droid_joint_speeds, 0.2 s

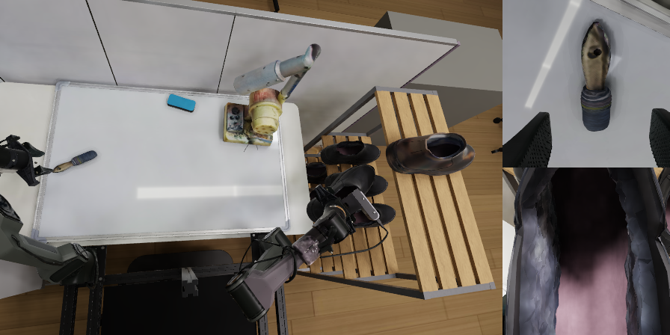R joints -56 37 -45 1 60 0, 107 -465 298, 36 -55 -75, -84 -54 0, 75. L joints 36 105 -64 -26 59 -68, 309 424 105, 18 -34 -92, 89 45 1, 55. Camera 2 7 1057, 27 -25 -93, -9 -97 24

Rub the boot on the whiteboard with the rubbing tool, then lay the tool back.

[-0.89, 0.12, 0.26, -0.07, -0.46, 0.08, 0.66, 0.00, 0.00, 0.00, 0.00, 0.00, 0.00, 0.45]
